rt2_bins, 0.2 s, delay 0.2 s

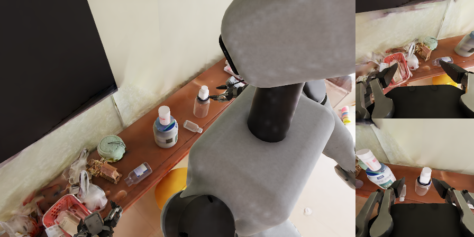R 308 -364 254, 83 9 -54, 11 -99 1, 73. L 293 343 249, 78 -19 -59, -24 -97 0, 100. Camera -14 269 995, 39 -44 -81, -75 -66 0

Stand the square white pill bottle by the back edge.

0 131 126 126 128 125 121 72 128 128 128 128 128 128 0
